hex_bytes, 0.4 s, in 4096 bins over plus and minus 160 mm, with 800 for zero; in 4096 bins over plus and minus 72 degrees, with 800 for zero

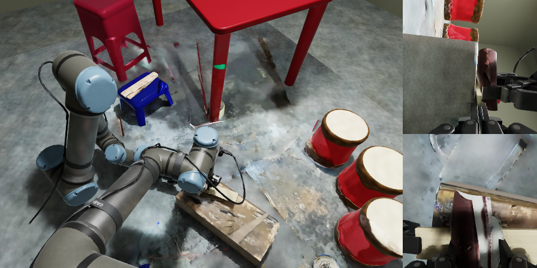R 5 911 418, -1 100 -3, 91 0 -42, 51. L -74 937 449, 89 -16 -43, -9 -98 18, 5. Camera 1034, 0 81 59, 100 0 0

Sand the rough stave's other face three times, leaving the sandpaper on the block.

8068FD7E8800800800DEF800800800800800800FED
